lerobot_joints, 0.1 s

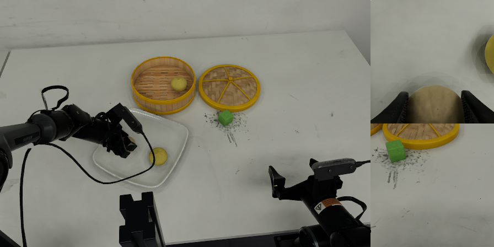R joints 2 1 1 1 26 -2, 167 -286 120, 91 8 -41, 9 -100 0, 100. L joints -18 98 -50 -46 29 79, 325 122 54, 27 -44 -86, -85 -53 1, 39. Camera -114 4 721, 59 -6 -81, -10 -99 0
{"right_j1.pos": 2.4, "right_j2.pos": 0.6, "right_j3.pos": 0.8, "right_j4.pos": 1.4, "right_j5.pos": 26.4, "right_j6.pos": -1.9, "right_grip.pos": 100, "left_j1.pos": -17.8, "left_j2.pos": 97.8, "left_j3.pos": -49.7, "left_j4.pos": -45.6, "left_j5.pos": 29.4, "left_j6.pos": 78.6, "left_grip.pos": 39}

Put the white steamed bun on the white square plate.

{"right_j1.pos": 2.4, "right_j2.pos": 0.6, "right_j3.pos": 0.8, "right_j4.pos": 1.4, "right_j5.pos": 26.4, "right_j6.pos": -1.9, "right_grip.pos": 100, "left_j1.pos": -17.6, "left_j2.pos": 98.7, "left_j3.pos": -47.5, "left_j4.pos": -48.8, "left_j5.pos": 28.1, "left_j6.pos": 82.4, "left_grip.pos": 0}
